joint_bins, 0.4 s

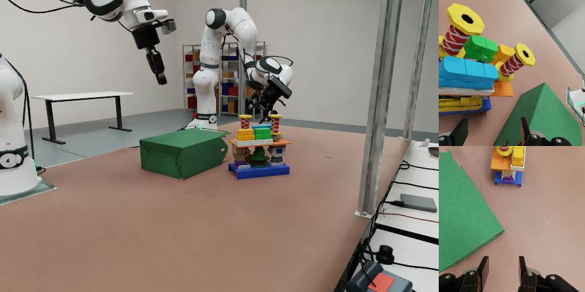R joints 50 -24 -6 -136 0 130 -11, 356 -169 363, 18 25 -95, 82 -57 0, 39. L joints 23 9 -35 -133 -72 125 82, 486 240 204, 0 -85 -52, -64 -40 65, 64. Camera 1120 -907 397, -57 79 -24, 81 58 0

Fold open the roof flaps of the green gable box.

128 128 128 128 128 128 128 113 134 141 135 123 146 96 96 182
